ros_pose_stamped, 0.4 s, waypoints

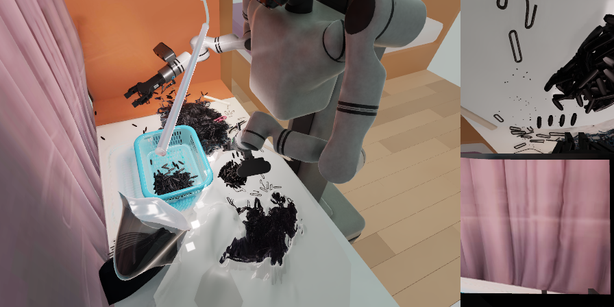R 417 -338 132, 92 23 -30, 24 -97 0, 62. L 140 -55 27, -10 -63 -77, 99 -16 0, 13. Camera 432 568 707, -29 -63 -72, -91 41 1
right_pose: {position: {x: 0.4174, y: -0.3378, z: 0.1319}, orientation: {x: -0.801, y: -0.099, z: -0.585, w: 0.072}}
right_gripper: {position: 0.0620}
left_pose: {position: {x: 0.1402, y: -0.0553, z: 0.0273}, orientation: {x: 0.717, y: 0.608, z: -0.258, w: 0.222}}
left_gripper: {position: 0.0127}

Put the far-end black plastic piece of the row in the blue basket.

left_pose: {position: {x: 0.1430, y: -0.0371, z: 0.0119}, orientation: {x: 0.717, y: 0.608, z: -0.258, w: 0.223}}
left_gripper: {position: 0.0122}
